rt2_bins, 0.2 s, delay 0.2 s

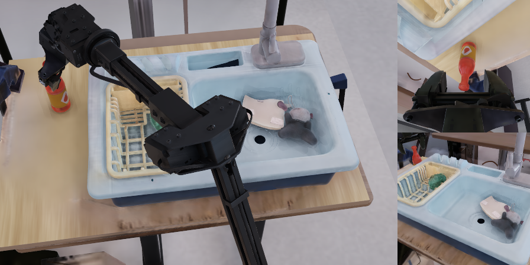R 419 235 97, 36 21 -91, -70 70 -12, 55. Camera -196 120 722, 59 -9 -80, -16 -99 0

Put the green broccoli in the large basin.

0 116 110 131 114 128 150 0
